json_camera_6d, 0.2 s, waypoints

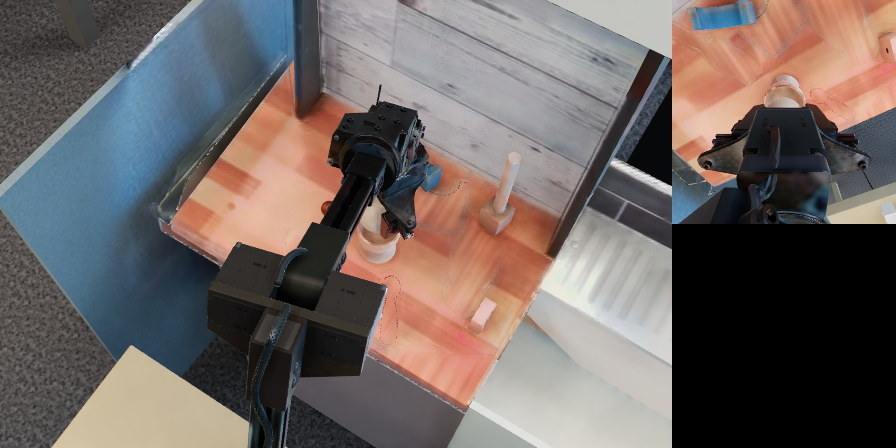R 45 -16 895, -1 42 91, 47 80 -37, 37. Camera 897, 0 -43 -90
{"arm": {"position": [0.045, -0.016, 0.895], "rotation": [0.885, -0.419, 0.203, 0.466, 0.804, -0.370], "gripper": 0.037}}

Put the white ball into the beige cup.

{"arm": {"position": [0.045, -0.015, 0.896], "rotation": [0.889, -0.416, 0.191, 0.458, 0.811, -0.364], "gripper": 0.000}}
